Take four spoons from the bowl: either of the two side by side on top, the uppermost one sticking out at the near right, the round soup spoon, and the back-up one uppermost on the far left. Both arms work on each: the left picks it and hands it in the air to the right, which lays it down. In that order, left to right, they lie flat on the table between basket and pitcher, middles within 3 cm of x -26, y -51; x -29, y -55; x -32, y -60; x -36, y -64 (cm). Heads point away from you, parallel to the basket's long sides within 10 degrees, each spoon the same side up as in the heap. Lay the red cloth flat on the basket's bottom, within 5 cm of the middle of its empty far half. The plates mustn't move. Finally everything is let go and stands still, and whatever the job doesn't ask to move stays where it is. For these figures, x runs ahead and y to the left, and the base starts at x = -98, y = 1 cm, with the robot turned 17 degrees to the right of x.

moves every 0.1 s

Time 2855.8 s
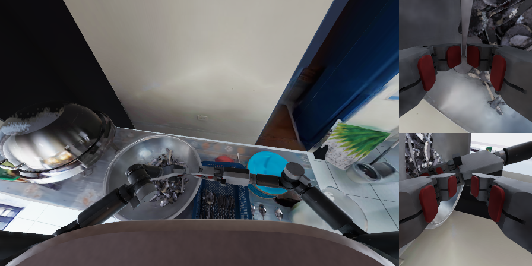C550 R492666321404519520479403491033e609622249 L474709338533588534407537495009e407623252 E500550

hold
hold
hold
hold
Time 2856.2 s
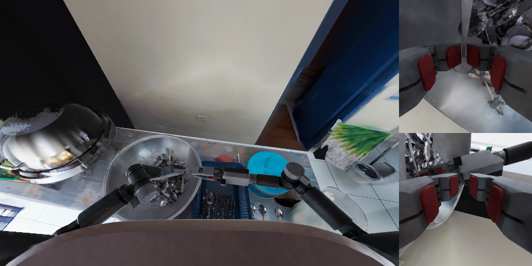C550 R492666321404519520479403491029e609622249 L474709337533588534407537495009e407623252 E500550

hold
hold
hold
hold
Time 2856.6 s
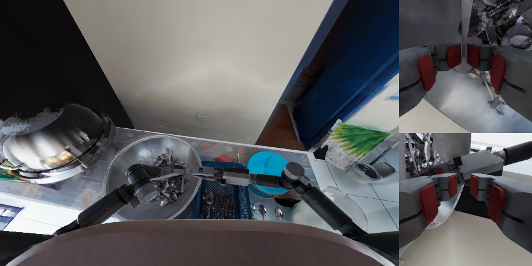C550 R492666321404519520479403491031e609622249 L474709337533588534407537495009e407623252 E500550

hold
hold
hold
R500500499500500500505
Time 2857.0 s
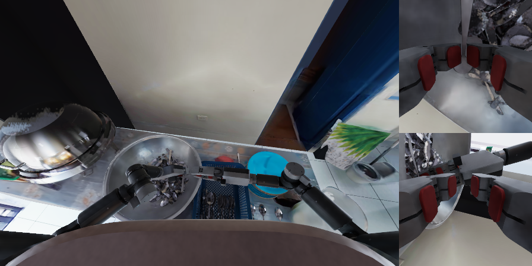C550 R492666321404519520479403491032e609622249 L474709337533588534407537495009e407623252 E500550

hold
hold
R500500500500500500506
hold
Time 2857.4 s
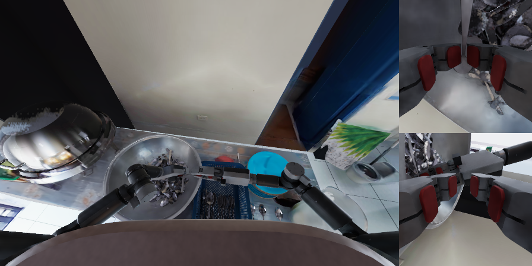C550 R492666321404519520479403491031e609622249 L474709337533588534407537495009e407623252 E500550

hold
R500500500500500500505
hold
hold
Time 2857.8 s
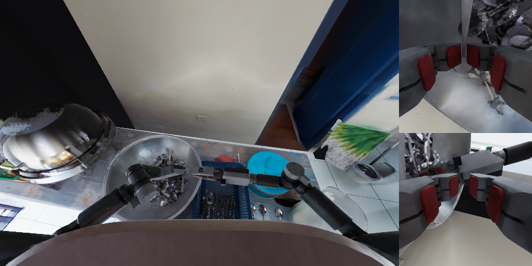C550 R492666321404519520479403491026e609622249 L474709337533588534407537495009e407623252 E500550

hold
hold
hold
hold
